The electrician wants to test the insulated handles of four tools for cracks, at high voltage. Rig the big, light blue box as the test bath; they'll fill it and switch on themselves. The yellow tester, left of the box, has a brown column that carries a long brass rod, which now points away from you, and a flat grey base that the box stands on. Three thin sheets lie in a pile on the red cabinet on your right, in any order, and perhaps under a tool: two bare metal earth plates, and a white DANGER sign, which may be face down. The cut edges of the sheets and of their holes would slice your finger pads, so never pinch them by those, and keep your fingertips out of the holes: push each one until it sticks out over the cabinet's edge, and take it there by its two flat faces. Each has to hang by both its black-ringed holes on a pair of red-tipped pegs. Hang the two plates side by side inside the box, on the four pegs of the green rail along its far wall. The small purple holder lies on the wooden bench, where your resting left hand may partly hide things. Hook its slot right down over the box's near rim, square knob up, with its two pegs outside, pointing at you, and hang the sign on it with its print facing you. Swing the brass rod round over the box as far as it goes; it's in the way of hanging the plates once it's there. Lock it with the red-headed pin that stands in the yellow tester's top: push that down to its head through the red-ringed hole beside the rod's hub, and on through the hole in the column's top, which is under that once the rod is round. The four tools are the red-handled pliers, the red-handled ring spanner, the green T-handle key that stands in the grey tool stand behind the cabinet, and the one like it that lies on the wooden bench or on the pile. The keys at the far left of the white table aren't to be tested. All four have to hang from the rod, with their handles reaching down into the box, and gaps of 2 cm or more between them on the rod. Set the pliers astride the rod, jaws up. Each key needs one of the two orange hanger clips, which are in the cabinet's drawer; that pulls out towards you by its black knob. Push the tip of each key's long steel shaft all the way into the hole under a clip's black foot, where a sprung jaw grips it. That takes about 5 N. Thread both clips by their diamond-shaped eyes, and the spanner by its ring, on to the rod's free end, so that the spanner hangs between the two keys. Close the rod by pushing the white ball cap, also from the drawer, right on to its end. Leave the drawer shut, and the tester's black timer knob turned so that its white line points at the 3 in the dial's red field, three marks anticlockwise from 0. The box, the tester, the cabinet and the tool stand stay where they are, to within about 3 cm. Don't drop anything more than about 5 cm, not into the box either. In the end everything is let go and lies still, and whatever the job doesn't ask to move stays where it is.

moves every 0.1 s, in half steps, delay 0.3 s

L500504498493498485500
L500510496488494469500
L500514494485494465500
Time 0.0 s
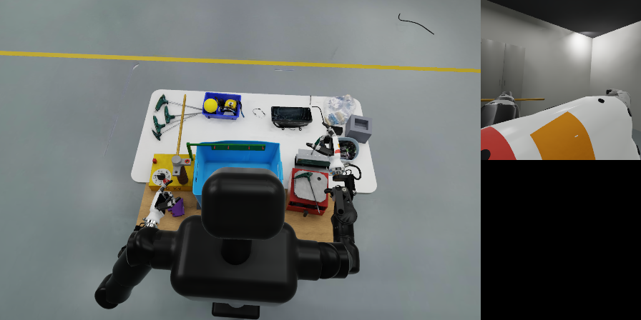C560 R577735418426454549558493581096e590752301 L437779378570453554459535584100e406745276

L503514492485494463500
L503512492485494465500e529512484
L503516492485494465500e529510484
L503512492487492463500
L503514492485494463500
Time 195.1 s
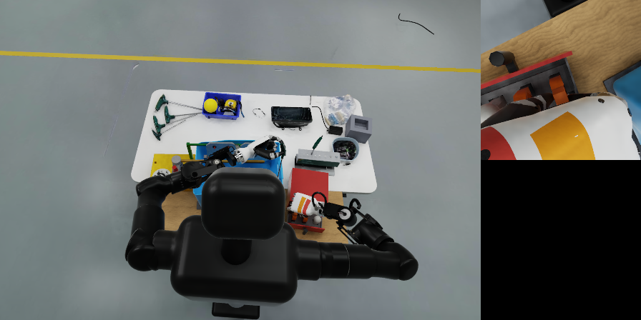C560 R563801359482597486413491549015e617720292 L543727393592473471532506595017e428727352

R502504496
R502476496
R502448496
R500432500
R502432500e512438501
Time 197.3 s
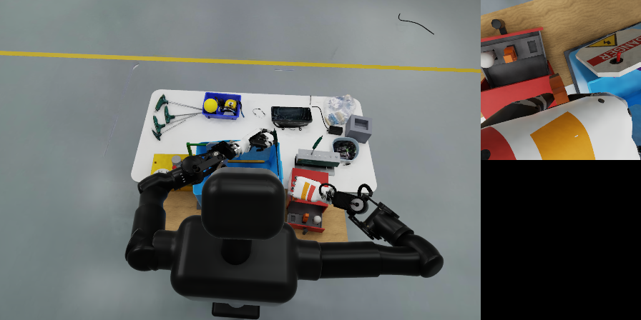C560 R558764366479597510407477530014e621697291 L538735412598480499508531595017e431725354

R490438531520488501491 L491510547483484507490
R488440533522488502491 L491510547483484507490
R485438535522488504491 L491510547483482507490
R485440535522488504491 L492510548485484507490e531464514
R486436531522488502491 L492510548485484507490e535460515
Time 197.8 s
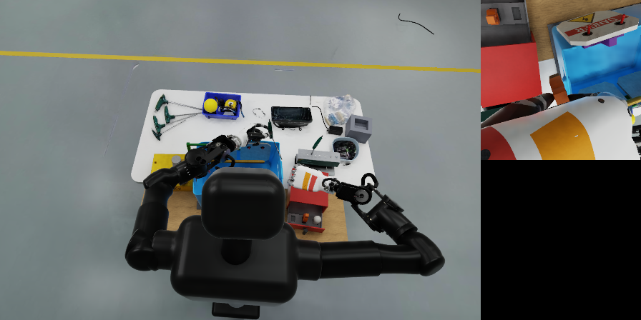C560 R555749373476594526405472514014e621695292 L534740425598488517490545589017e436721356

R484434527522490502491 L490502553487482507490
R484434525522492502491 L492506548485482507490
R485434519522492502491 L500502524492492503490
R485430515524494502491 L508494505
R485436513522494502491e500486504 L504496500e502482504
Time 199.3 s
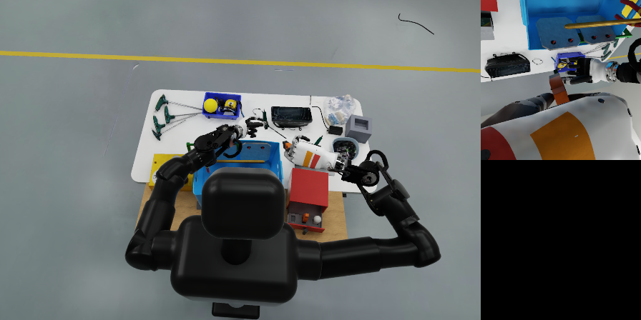C560 R547712385466574558406469485014e621695297 L531745439593500536471559575017e448710359

R498488502504498500491 L500504500
R498490502
R498494500
hold
hold
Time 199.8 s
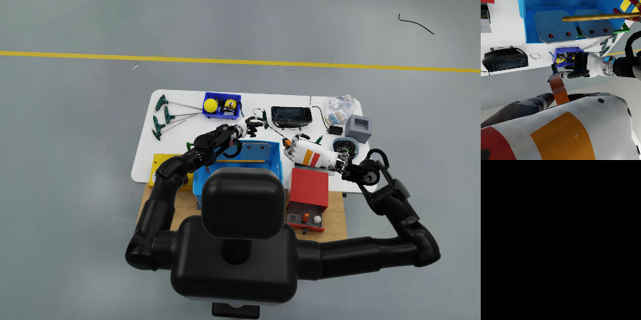C560 R546709385466572561406469484014e621695297 L531744440593500536470558576017e448709360

hold
L504504496496504498490
L506508494492506493490
L504510494491506491490
L505514492490508493490
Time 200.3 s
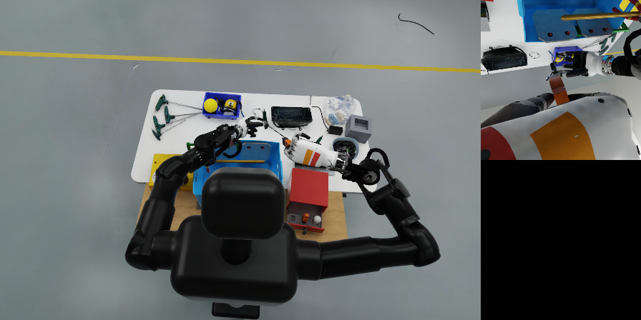C560 R546708385466572561406469483014e621695298 L531744440593500536471559576017e448709360

L504514494492508493490
L504512494492506493490
L502508496496502496490
L500504498
hold
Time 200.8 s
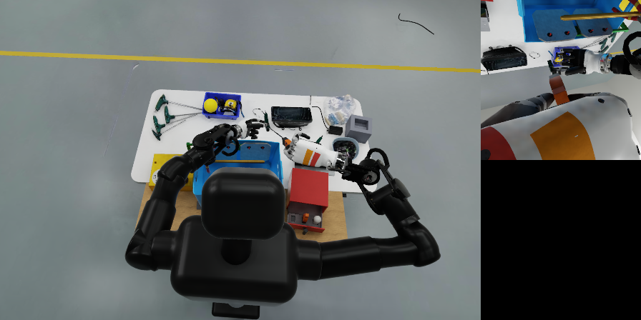C560 R546708385466572561406469483014e621695298 L533746438596496529481565573017e449710359

hold
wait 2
L498492500
L500482498504500500490
L500478496506502500490
L500476496506502500490
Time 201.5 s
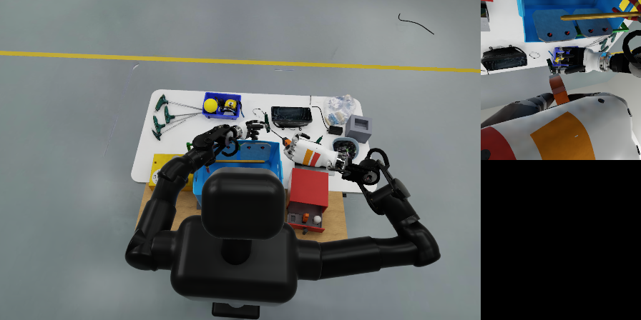C560 R546708385466572561406469483014e621695298 L533747438596495528482566573017e449710359

L498486494
L499494490
L499500488
L497502488e486488503
L499502492e492486503
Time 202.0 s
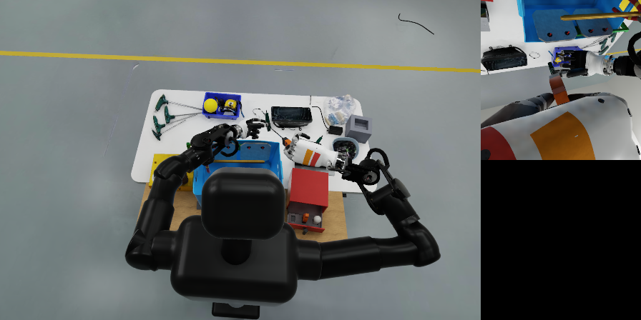C560 R546708385466572561406469483014e621695298 L533743436596494528482564575017e446709360

L500490498
L502490494
L503492492
L503492492
L502494494
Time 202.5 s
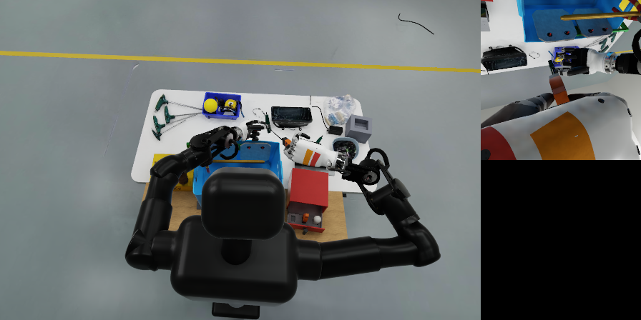C560 R546708385466572561406469483014e621695298 L533743434596494528482564575017e443708360

L502496496
L502498496
L502498496
hold
hold
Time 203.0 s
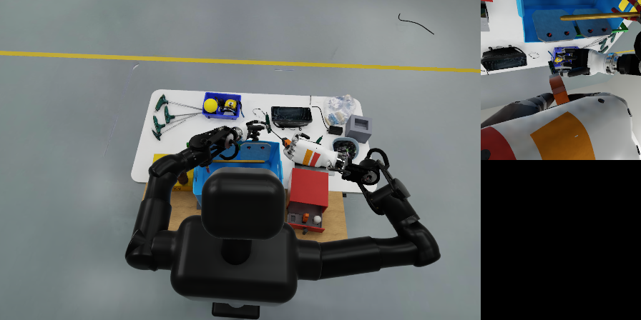C560 R546708385465572561406469483014e621695298 L533742433596494528482563575017e442707360

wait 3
L502498494
L503494488
L503490484502500502490
L501490486
L503492490
L505494490
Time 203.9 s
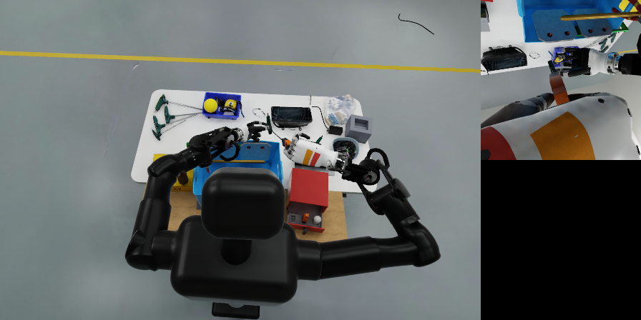C560 R546708385466572561406469483014e621695298 L534741431596495528482563575017e442706360

L505494490
L505494490
L505492490e498482502
L505492490e498480502
L507486492
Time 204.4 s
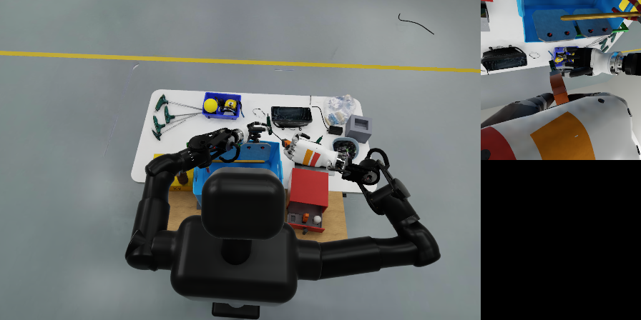C560 R546708385466572561406469483014e621695298 L534739429596495528481563575017e440705361

L507490492
L509492493
L508494495
L508494495
L508494495
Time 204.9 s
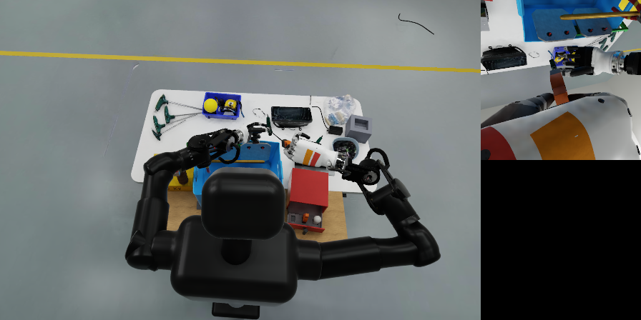C560 R546708385465571561406469483014e621695298 L534739428596496529480563575017e439703361

L508494495
L508494495
L506496494
L506496494
L506496494
L506496494
L506496494
L506496494
L506496494
L506496494
L506498494
L506498494
L500498498500500498519
L494498502500500498519
L494500500500502500521
L494502504500500500513
L480498501500498500507
L468494500
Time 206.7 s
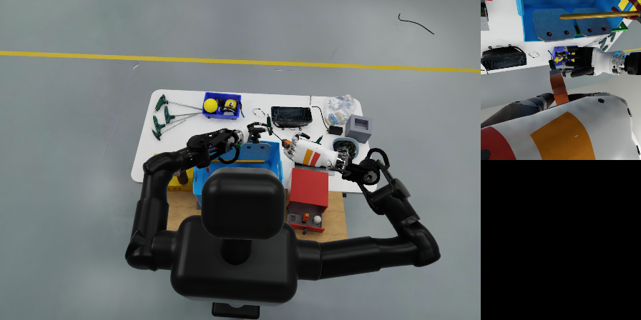C560 R546708385465571561406469483014e621695298 L534738427596495528482563576026e438703361

L466494502
L476498504
L480500503
L480500501e486486499
L480500503e486486499
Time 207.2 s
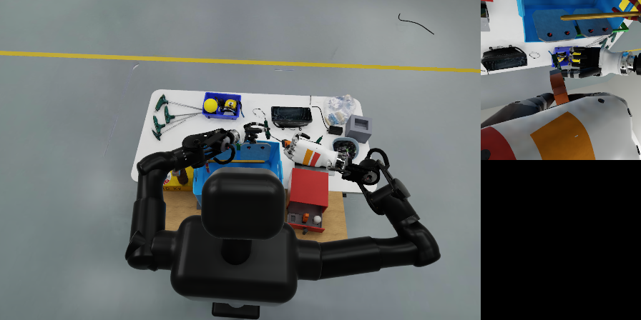C560 R546708385466572561406469483014e621695298 L530736426596494527482562576033e434702361

L480494505
L480496505
L480496505
L484498505
L488500505
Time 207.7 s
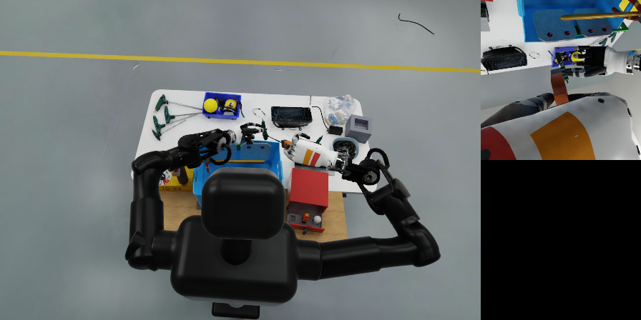C560 R546708385466572561406469483014e621695298 L527736425596494527482563576033e431700360

L492502505
L494502506
L494502506
L494502506
L494502506
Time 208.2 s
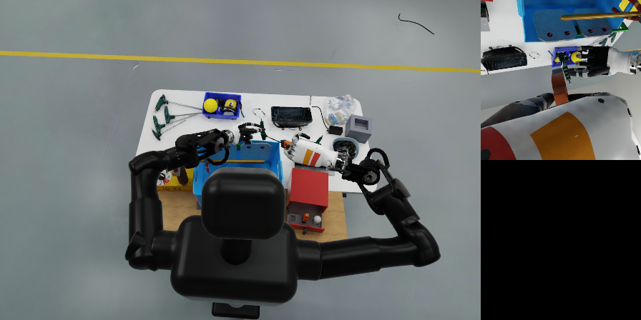C560 R546708385466572561406469483014e621695298 L525735424596494527482563576033e429699360

L496502504
L498502504
hold
hold
hold
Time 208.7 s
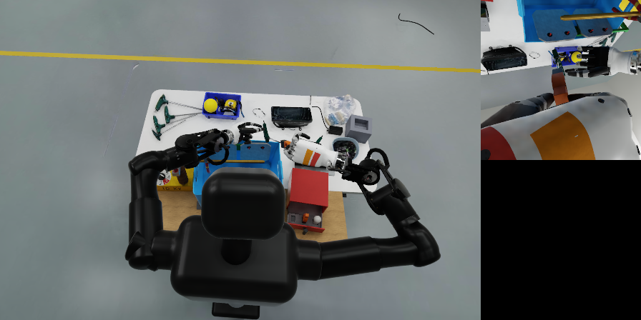C560 R546708385466572561406469483014e621695298 L525735425596494528482563576033e429699360

hold
R498502504494506498491 L470500504
R493504508484510497491 L441500508
R488502505482510499491 L421502514
R490498503490506499491 L443502510
R490498503488506499491 L443504510500496500500
R490502505482510499491 L435502507
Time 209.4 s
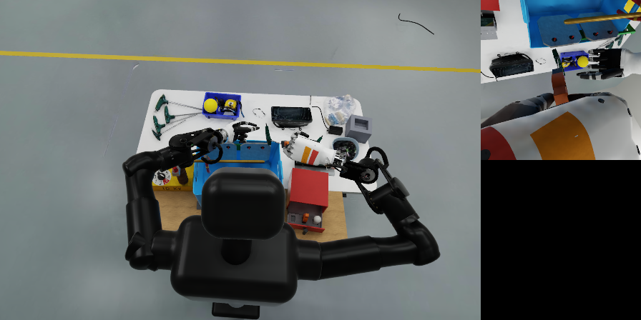C560 R546709387470577557405470491014e620694299 L518735426596494527482563576033e424699359

R486500505482510497491e494486522 L421502512
R488498503488506497491e495482514 L443502510
R490494505490506499491 L443504510
R491498507484510499491 L435504507500500498500
R489500507482510497491 L421504512
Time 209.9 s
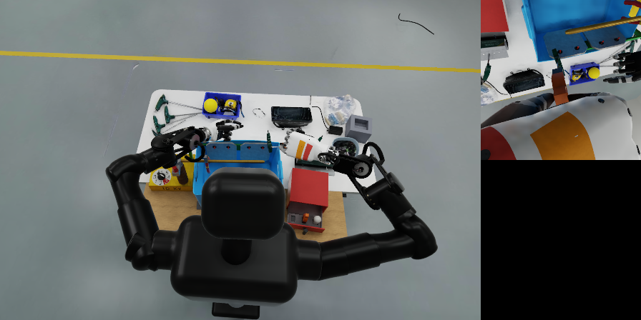C560 R544711388476585547404471504014e620694303 L503735428596493529482563576033e413698355

R490498503490506499491 L443504510
R490500501488506499491 L443502510
R492506501482510499491 L435504507
R488504501482510499491e490482523 L419504514500496500500
R492502501488506499491e493480514 L443504510
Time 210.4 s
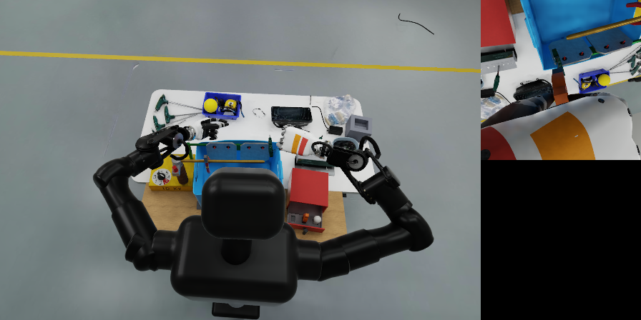C560 R543711389482591537405475516014e618693308 L489735430596492528483563576034e405698350

R494504498490506499491 L443504510
R495512492484508499491 L435502507
R493518489480508499491 L419504512502496500500
R492510493486506499491 L443504508
R494516494488504499491 L443504508
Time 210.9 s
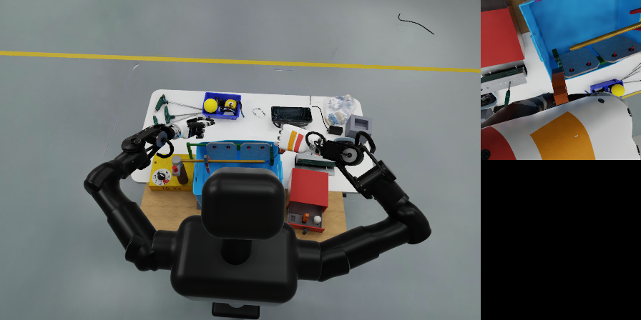C560 R542714389485596524406479527014e616691312 L474735432595491528483563576034e400697346

R493526491484504499491e495490508 L435502509
R493532489480506499491e493490512 L421504512
R494518496488504499491 L445504508
R488534503490498499491 L476504504
R483558507486496499491 L496502500
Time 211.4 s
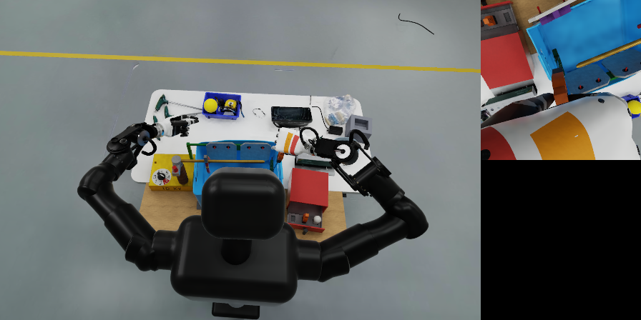C560 R540720386488599509408485536014e615690316 L458735434595491529483562577034e396697343

R481564507484494499491
R483562515492494497491
R484562525500496496491e486512527
R484560523502498496491e486510523
R491536515
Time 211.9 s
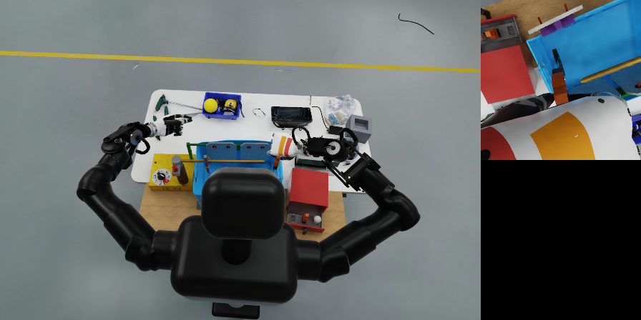C560 R537732388489599498407491535014e612692322 L454735435595491530482562576034e395697342

R491528515504498498491
R495530520506500498491
R493530516506500498491
R495524514
R495518510504498500491
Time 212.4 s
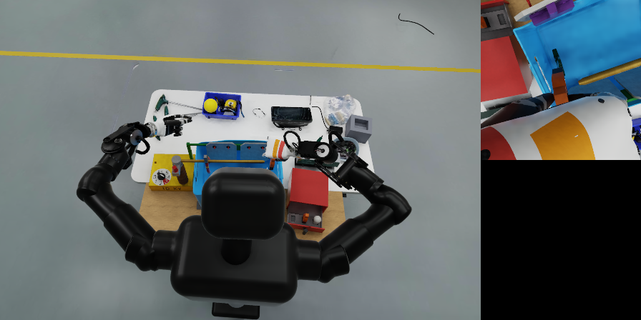C560 R535743393492600501406493534014e610695326 L454735435595491530482562576034e395697342

R495514510e496494506
R496514506502500498491e496490506
R497508508
R495508508504500500491
R495508508
